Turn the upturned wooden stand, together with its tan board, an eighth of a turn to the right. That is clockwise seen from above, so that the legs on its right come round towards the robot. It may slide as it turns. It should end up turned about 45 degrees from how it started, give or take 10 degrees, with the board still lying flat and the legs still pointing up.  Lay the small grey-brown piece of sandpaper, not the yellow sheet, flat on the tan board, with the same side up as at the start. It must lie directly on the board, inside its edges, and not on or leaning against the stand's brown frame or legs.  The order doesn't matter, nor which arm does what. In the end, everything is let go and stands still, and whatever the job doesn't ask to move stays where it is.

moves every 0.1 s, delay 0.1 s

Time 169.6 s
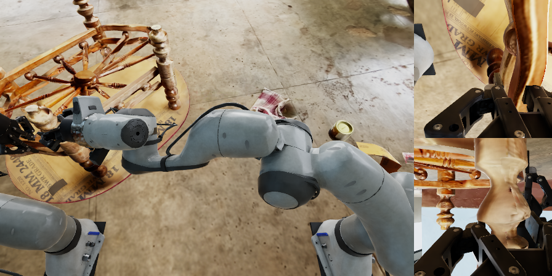C559 R378638341410533527471500404052e544619305 L356665339525597501504498600023e354591219

R506500500
R506500500e504490501
R506500500
R506500500
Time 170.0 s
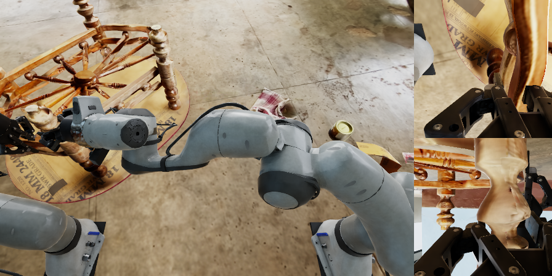C559 R378638341410533527471500404052e544619305 L356665339525597501504498600023e354591219

R506500500500499499532 L499500501500500500540
R506500500500499499532 L499500501500500500540
R506500500500499500532 L499500500500500500540
R504499499500499500523 L502501499499502500534
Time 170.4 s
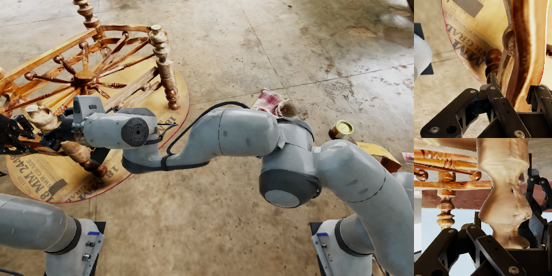C559 R380638342410534527472500404069e544618305 L356665339525597502503497600041e355591219

R500501497500500500514 L502500499499501500525
R499500497 L501500500500501500516
R500499498 L500499500500501500508
R500499498
